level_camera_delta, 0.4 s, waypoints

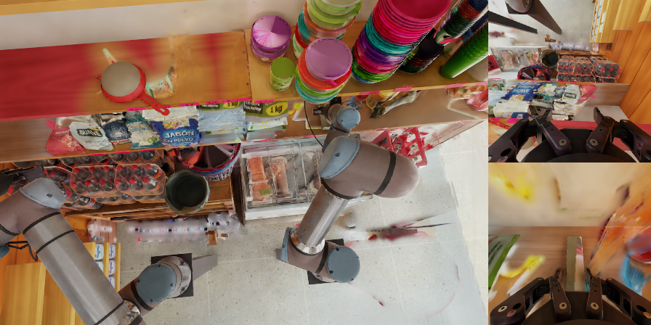R 360 1239 601, -4 85 52, 100 0 9, 55. L -610 811 207, -4 87 49, -99 2 -11, 88. Camera 1264, 0 96 27, 100 0 0

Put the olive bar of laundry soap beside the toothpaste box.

R512474361500500500518 L500500500500500500501
